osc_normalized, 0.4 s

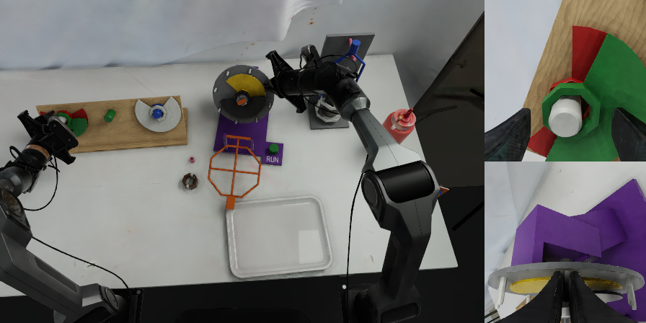R 525 -85 184, 49 51 -70, -49 -50 -71, 5. L 464 482 112, 89 4 -46, -40 -42 -81, 59. Camera -5 -8 871, 42 0 -91, -2 -100 -1

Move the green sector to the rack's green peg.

[0.000, 0.000, 0.000, 0.000, 0.000, 0.000, 1.00, 0.015, 0.000, -0.008, 0.000, 0.000, 0.000, -0.20]
